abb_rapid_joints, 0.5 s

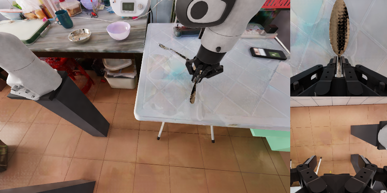R joints -1 -39 0 -154 1 112 46, 321 -252 299, -5 1 -100, -100 4 5, 85. L joints 9 42 -10 -91 10 131 -126, 695 256 80, -2 1 -100, 97 -24 -2, 9. Camera 521 -70 441, -7 54 -84, 100 7 -3
T_ROB_R: MoveAbsJ [-1.0,-39.4,0.4,-154.3,1.0,112.0,46.0], vmax, fine, tool0;
T_ROB_R: g_MoveTo 85.0;
T_ROB_L: MoveAbsJ [8.8,41.9,-9.9,-90.5,9.7,130.6,-126.2], vmax, fine, tool0;
T_ROB_L: g_MoveTo 8.8;

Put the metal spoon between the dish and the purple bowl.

T_ROB_L: MoveAbsJ [16.2,28.1,-9.2,-109.1,6.1,136.4,-119.7], vmax, fine, tool0;
T_ROB_L: g_MoveTo 0.0;
